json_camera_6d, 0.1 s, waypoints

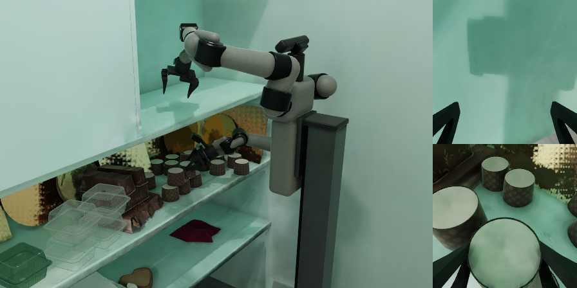R -119 89 1963, -87 49 6, -12 -34 93, 61. L -150 -192 1776, -25 84 47, 96 14 26, 89. Camera 858, 0 -94 -34
{"right": {"position": [-0.119, 0.089, 1.963], "rotation": [-0.476, -0.805, -0.353, -0.124, -0.336, 0.934], "gripper": 0.061}, "left": {"position": [-0.150, -0.192, 1.776], "rotation": [-0.153, -0.517, 0.842, 0.955, 0.141, 0.259], "gripper": 0.089}}

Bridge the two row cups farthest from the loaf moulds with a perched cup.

{"right": {"position": [-0.119, 0.089, 1.963], "rotation": [-0.476, -0.805, -0.354, -0.129, -0.335, 0.933], "gripper": 0.075}, "left": {"position": [-0.150, -0.192, 1.776], "rotation": [-0.153, -0.517, 0.842, 0.955, 0.141, 0.259], "gripper": 0.089}}
